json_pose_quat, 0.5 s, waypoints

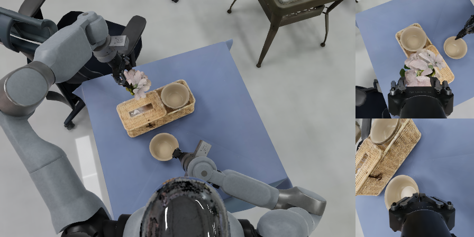R 352 33 45, 46 29 -84, -29 -84 -45, 4. L 573 215 231, -2 -28 -96, -100 5 0, 62. Camera -28 8 1307, 38 2 -92, 4 -100 -1
{"right": {"position": [0.352, 0.033, 0.045], "rotation": [0.199, -0.938, 0.197, -0.205], "gripper": 0.004}, "left": {"position": [0.573, 0.215, 0.231], "rotation": [0.104, 0.681, -0.718, 0.098], "gripper": 0.062}}

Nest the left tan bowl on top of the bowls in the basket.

{"right": {"position": [0.353, 0.034, 0.157], "rotation": [0.199, -0.938, 0.196, -0.207], "gripper": 0.000}, "left": {"rotation": [0.104, 0.681, -0.718, 0.097], "gripper": 0.055}}
